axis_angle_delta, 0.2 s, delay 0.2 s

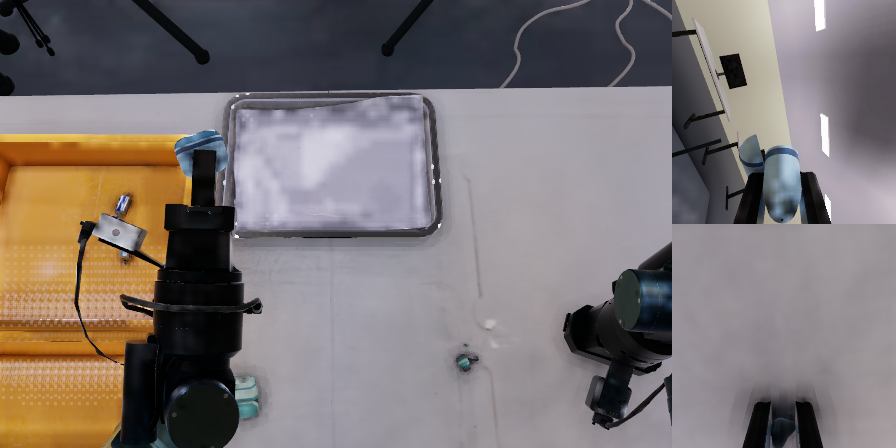R 290 -377 12, 0 -1 -100, 35 94 -1, 17. L 424 124 320, 95 -4 32, -32 -16 93, 23. Camera 131 -6 860, 39 -1 -92, -1 -100 0

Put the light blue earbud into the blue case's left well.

right position: 0.0 0.0 0.0; rotation: 0.14 -0.94 0.32 0.1; gripper: 0.8
left position: 0.0 0.0 0.0; gripper: 0.0
